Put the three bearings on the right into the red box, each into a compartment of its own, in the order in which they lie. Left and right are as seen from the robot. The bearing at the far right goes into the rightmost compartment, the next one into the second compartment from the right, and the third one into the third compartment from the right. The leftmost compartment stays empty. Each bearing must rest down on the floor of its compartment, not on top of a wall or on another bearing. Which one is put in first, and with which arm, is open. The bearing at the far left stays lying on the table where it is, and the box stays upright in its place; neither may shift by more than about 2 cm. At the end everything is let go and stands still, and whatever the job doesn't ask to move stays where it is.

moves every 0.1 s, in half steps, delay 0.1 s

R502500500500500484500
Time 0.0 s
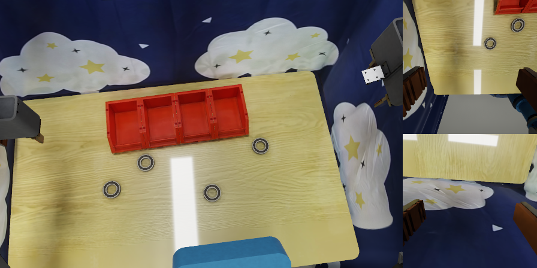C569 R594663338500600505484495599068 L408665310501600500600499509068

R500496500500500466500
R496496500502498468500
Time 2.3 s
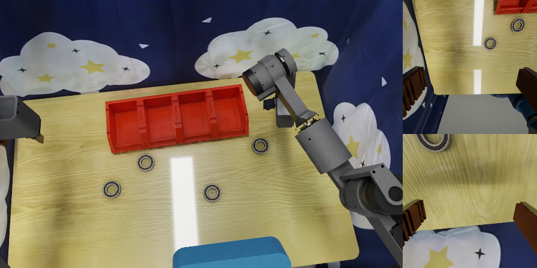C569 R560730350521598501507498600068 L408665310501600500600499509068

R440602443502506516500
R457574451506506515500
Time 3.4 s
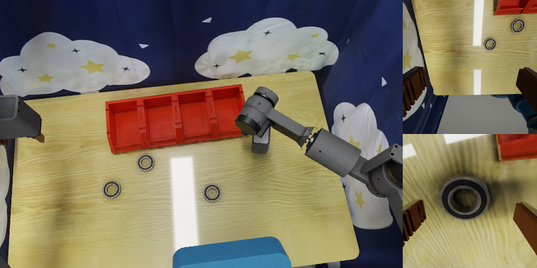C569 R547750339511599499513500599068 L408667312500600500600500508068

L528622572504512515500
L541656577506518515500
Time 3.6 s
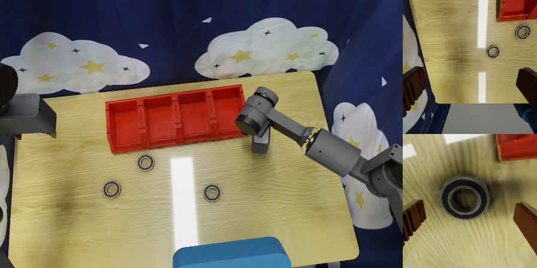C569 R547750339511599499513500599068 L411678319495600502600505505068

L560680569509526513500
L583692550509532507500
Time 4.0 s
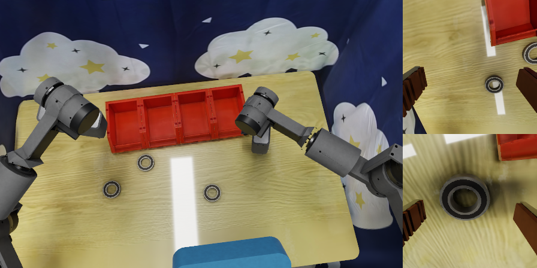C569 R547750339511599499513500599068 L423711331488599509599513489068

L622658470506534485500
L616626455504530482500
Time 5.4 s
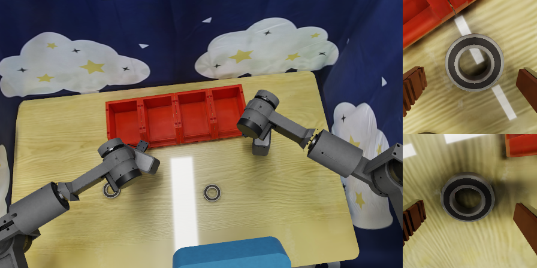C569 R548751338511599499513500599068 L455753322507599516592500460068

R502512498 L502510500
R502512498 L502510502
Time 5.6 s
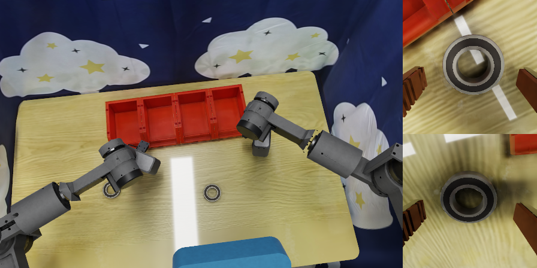C569 R548753337512599499513500599068 L456754323507599516591500460068

R502512498 L502510502
R502510500498500498500 L500508500
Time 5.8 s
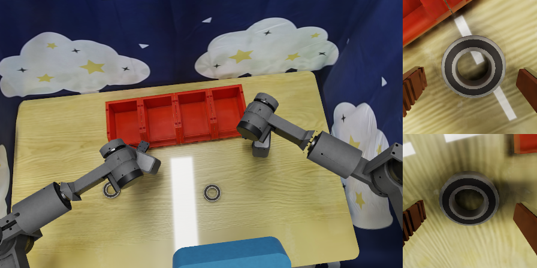C569 R548754337512599499513500599068 L456755323507599516592500460068

R502510500 L500508500
R500508498 L500506502
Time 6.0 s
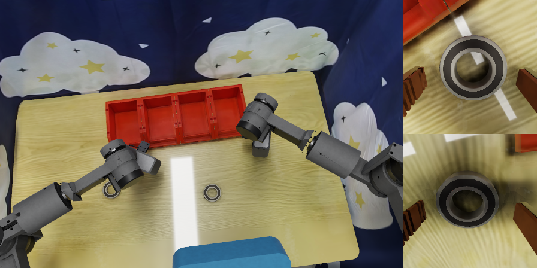C569 R548755337512599498513500599068 L456756323507599516592500460068

R500508498 L502506502
R502508500 L502506500
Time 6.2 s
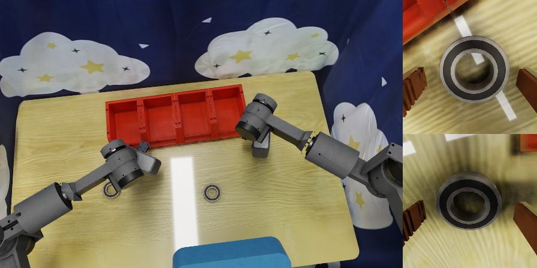C569 R548755337513599498513500599068 L456756323507599516592500460068

R502506500 L502504500
R500506500 L500504500
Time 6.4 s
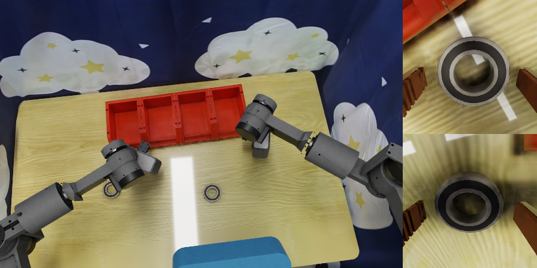C569 R549756337513599498513500599068 L456757323507599516592500460068

R500506500 L500504500
R500504498 L500504500
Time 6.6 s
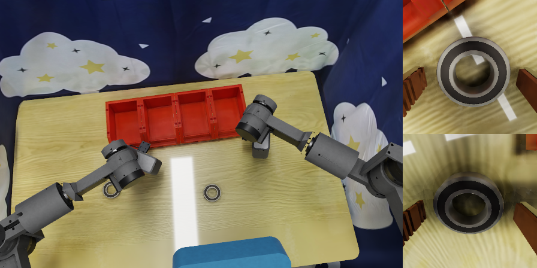C569 R549757337513599498513500599068 L456757323507599516592500460068

R502504500 L502504500
R502506500 L500504502
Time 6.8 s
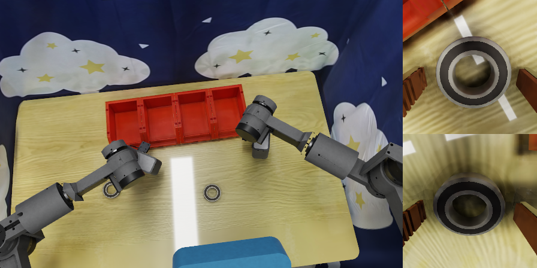C569 R549757337513599498513500599068 L456758323507599516592500460068

R500506500 L500504502
R500504500
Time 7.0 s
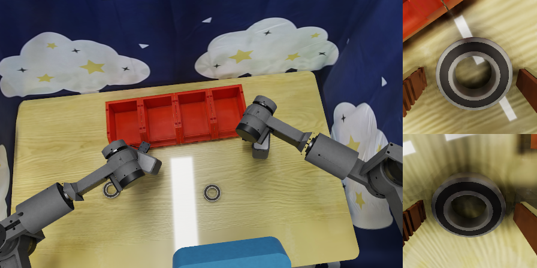C569 R549758337513599498513500599068 L456758323507599516592500460068

R502504498500500498500 L502504500
R502504498 L502504500
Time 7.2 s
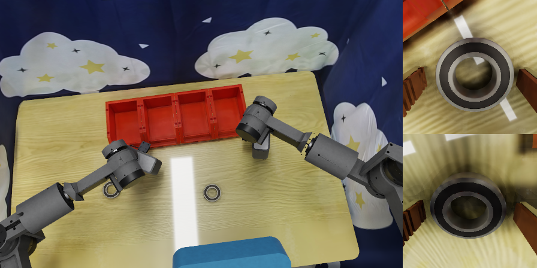C569 R549758337513599498513500599068 L456759323507599516592500460068

R500506500 L502504500
R500504500
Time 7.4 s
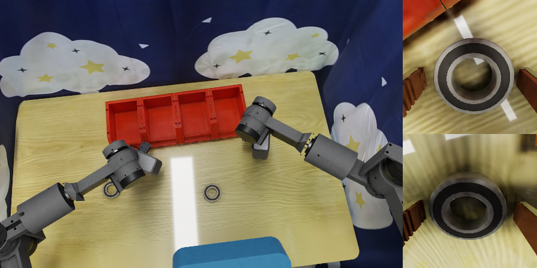C569 R549759337513599498513500599068 L456759323507599516592500460068

hold
hold
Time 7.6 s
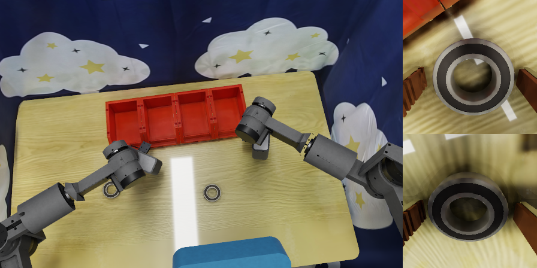C569 R549759337513599498513500599068 L456759323507599516592500460068

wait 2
R500500500500500500472 L500500500500500500472
R500500500500500500472 L500500500500500500472
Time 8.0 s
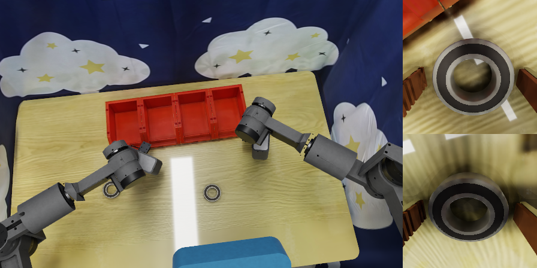C569 R549759337513599498513500599061 L456759323507599516592500460061

R500500500500500500487 L500500500500500500486
R500500500500500500487 L500500500500500500486
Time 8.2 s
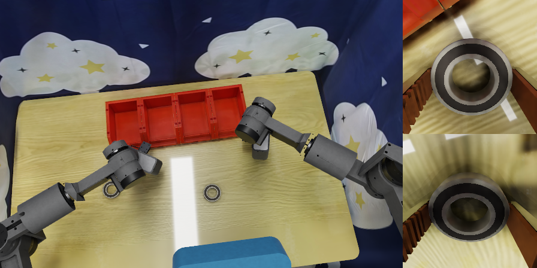C569 R549759337513599498513500599054 L456759323507599516592500460055

R500500500500500500487 L500500500500500500486
R500490498 L500496498
R498480498 L500490496
R496476502502498500490 L500488498
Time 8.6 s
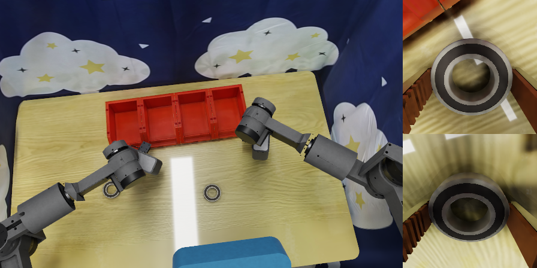C569 R549759336514599498512500599054 L456759323507599516591500460055

R494474503 L502486500
R491472505502496502490 L502486500
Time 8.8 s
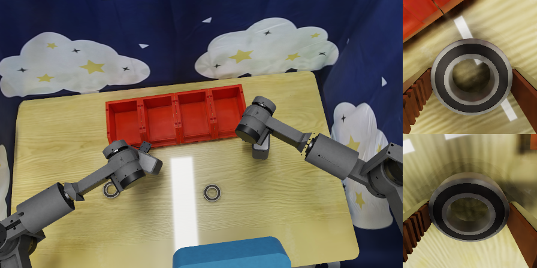C569 R549757337513599499512500599054 L457758323507598516591500459055

R489472505504494502490 L502486500
R494482503 L502490502
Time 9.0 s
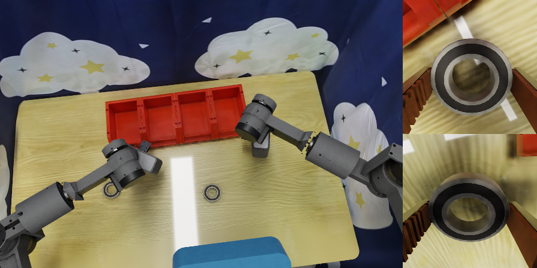C569 R548753337513599500510499599054 L456756323507598516591500459055

R482468514506490503490 L509474513
R469448525511482507490 L515456524
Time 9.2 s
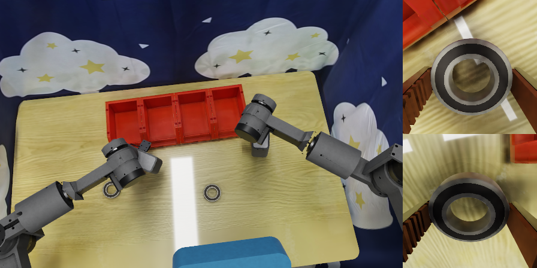C569 R547752337512599501509498600054 L457755323507598516591500459055

R460442532515476510490 L520448537504516502490
R458446535517474510490 L521448545507530505490
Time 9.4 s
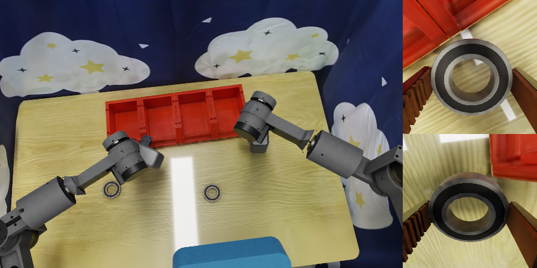C569 R543745341509599507500493600054 L459750327507598516590500457055

R460454534517476510490 L521456545509532507490
R466462530515478510490 L519462541509532507490
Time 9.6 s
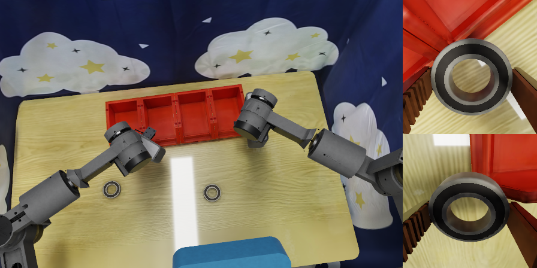C569 R538740344504599513491487599054 L461744332507598518584504447055

R468466529513480510490 L520464539509534507490
R466466530511482507490 L519466541509534507490
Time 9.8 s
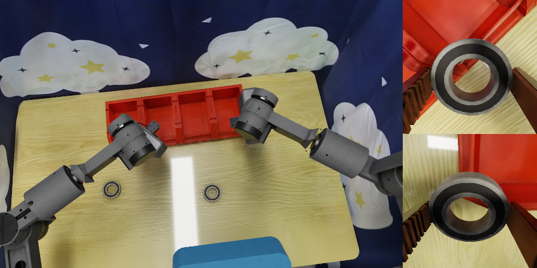C569 R535737346500598517485483597054 L462741335507598520579507439055

R464466532511482507490 L519468542509534507490
R462464532511482507490 L519466544511534505490
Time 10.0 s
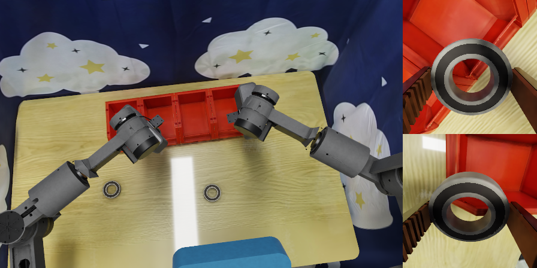C569 R531732351495597523477477595054 L464737341507597523567513427055

R464468532509486507490 L517468542509526505490
R467472528507488505490 L517472540505520505490
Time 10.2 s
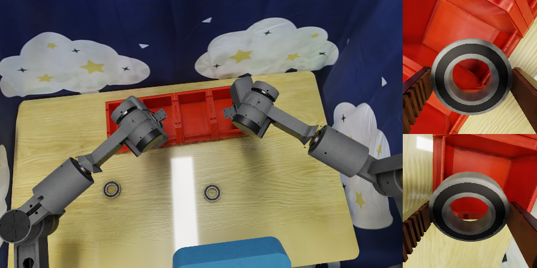C569 R528729354491596526472472592054 L466734346508596526558517420055

R480484514504494502490 L512484521502512502490
R494496503 L505496505
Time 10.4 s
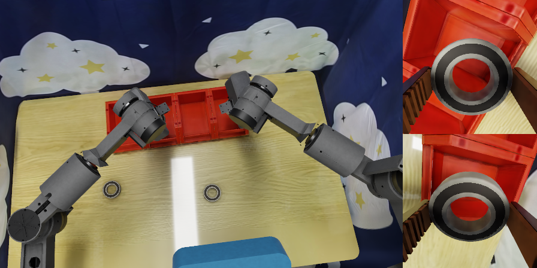C569 R525726357489595528469470590054 L468731349508596527552519417055

R500500500
hold
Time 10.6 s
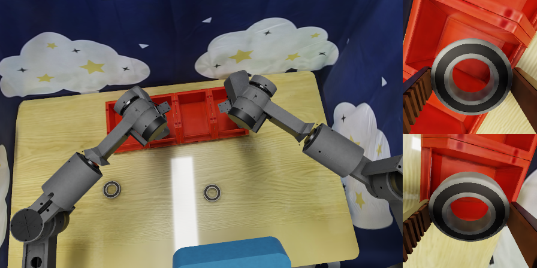C569 R524726357488595528469470590054 L468731350509596527551519416055

hold
R500512502 L500510504
R500524504 L499520506
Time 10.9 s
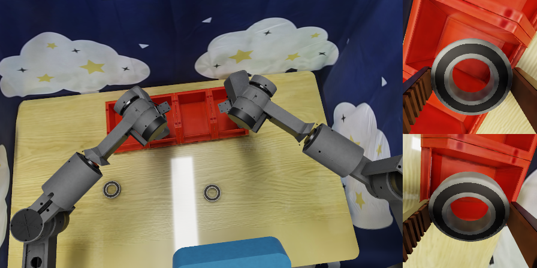C569 R524726357488595528469470590054 L468731350509596527551519416055

R497526506 L501524506
R497528506 L501524508
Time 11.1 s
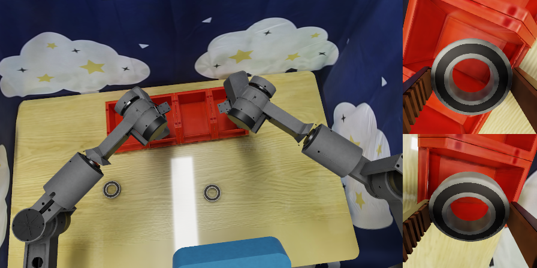C569 R524728358488595528469469590054 L468733350509596527551519416055

R497528506 L501524508
R500528504 L499524508
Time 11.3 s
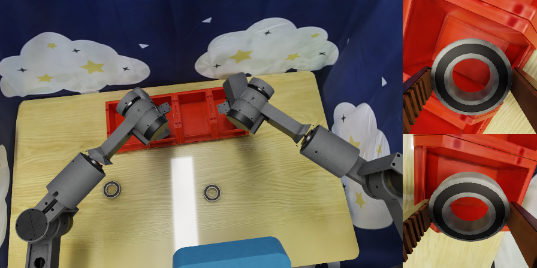C569 R524731358488595528470469590054 L468736351509596527551519416055

R500526504 L499522506
R499526506 L501522506
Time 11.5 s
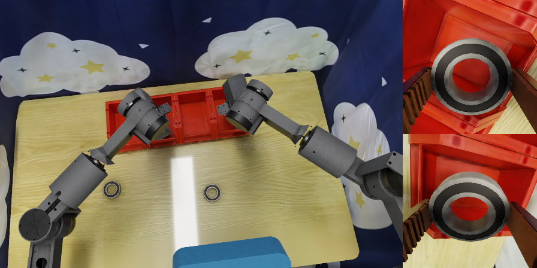C569 R524734359488595528470469590054 L468738352509596527551519416055

R500528504 L501522506
R498528504 L501524506
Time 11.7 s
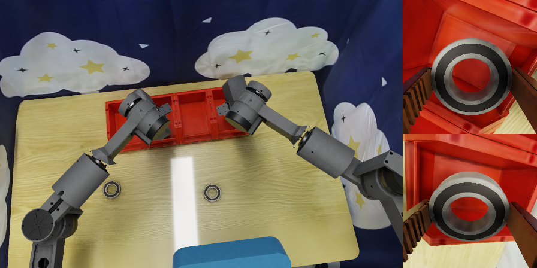C569 R524737360488595528470469590054 L468741353509596527551519416055

R499528506 L499524508
R499528506 L499524506
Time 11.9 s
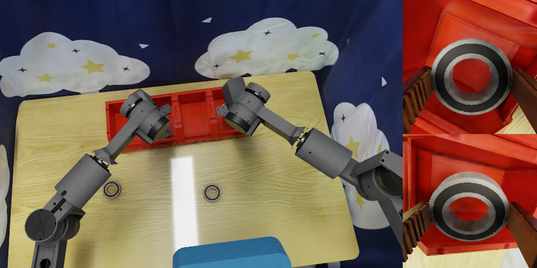C569 R524739360488595528470469590054 L468742353509596527551519416055

R500526504 L501522506
R498524502 L501520506
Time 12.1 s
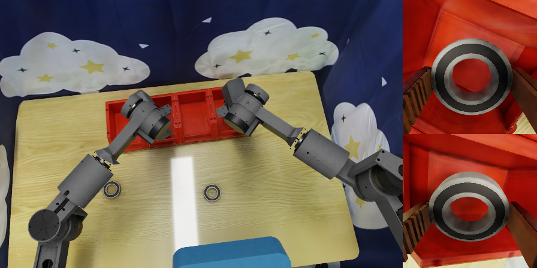C569 R524742361488595528470469590054 L468745354509596527552519416055

R498514502 L502512504
R500514502 L502512502
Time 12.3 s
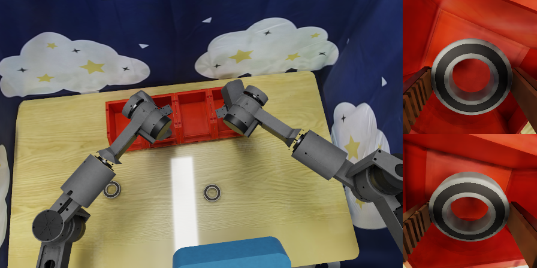C569 R523745361488595528470470590054 L468747355509596527552519416055

R500516504 L502514504
R500516504 L500516504
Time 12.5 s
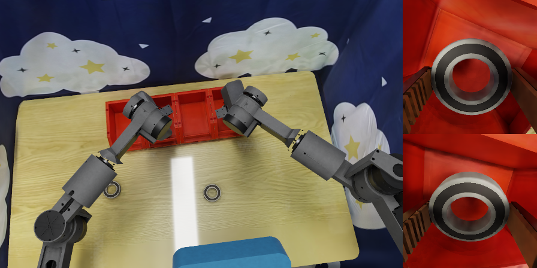C569 R523746361488595528470469590054 L468749355509596527552519416055

R498514502 L502514502
R500514502 L502512502
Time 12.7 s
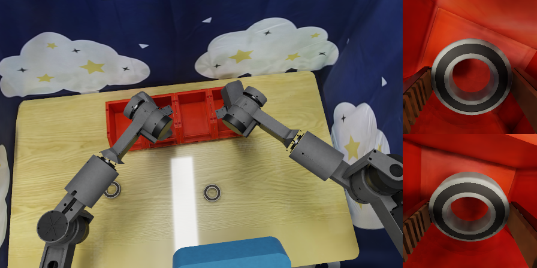C569 R523748362488595528470469590054 L468750355509596527552519416055

R500512502 L500510502
R500512502 L500508502
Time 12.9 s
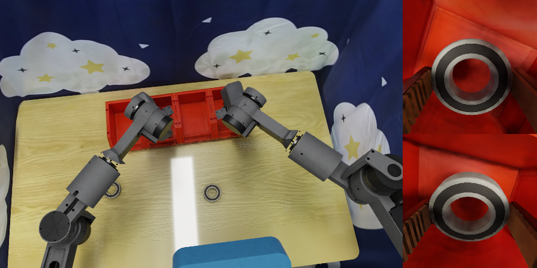C569 R523749362488595528470469590054 L468751356509596527552519416055

R498510502 L502508502
R500508502 L502508502
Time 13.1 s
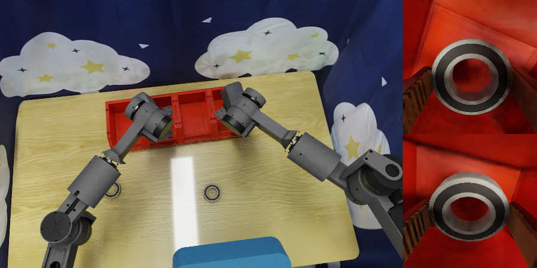C569 R523750362488595528470469590054 L468752356509596527552519416055

R500508502 L500508502
R500508502 L500506502
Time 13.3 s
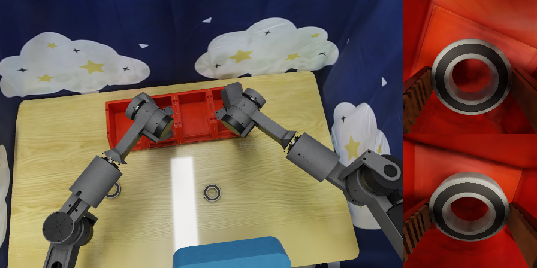C569 R523751363488595528470469590054 L468753356509596527552519416055

R498506500 L502506502
R498506500 L502506502
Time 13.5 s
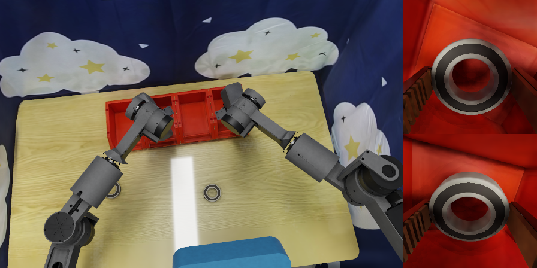C569 R523752363488595528470469590054 L468754356509596527552519416055

R500506500 L502504500
R500506500 L500504500
